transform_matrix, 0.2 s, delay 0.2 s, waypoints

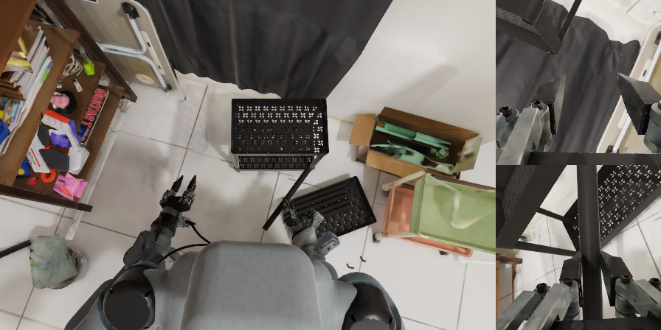R 249 -105 307, 74 26 -62, -32 -68 -66, 17. L 292 203 380, 87 -21 -45, 0 91 -42, 46. Camera 108 9 1445, 22 1 -98, 6 -100 0
right matrix: 0.595 -0.316 0.739 0.249 -0.682 -0.685 0.256 -0.105 0.425 -0.657 -0.623 0.307; gripper: 0.017
left matrix: -0.499 0.001 0.866 0.292 -0.362 0.908 -0.210 0.203 -0.787 -0.418 -0.453 0.380; gripper: 0.046

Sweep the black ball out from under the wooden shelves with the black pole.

right matrix: 0.627 -0.231 0.744 0.263 -0.659 -0.666 0.348 -0.078 0.415 -0.709 -0.570 0.330; gripper: 0.000
left matrix: -0.499 0.001 0.866 0.292 -0.361 0.909 -0.210 0.203 -0.788 -0.417 -0.453 0.380; gripper: 0.045
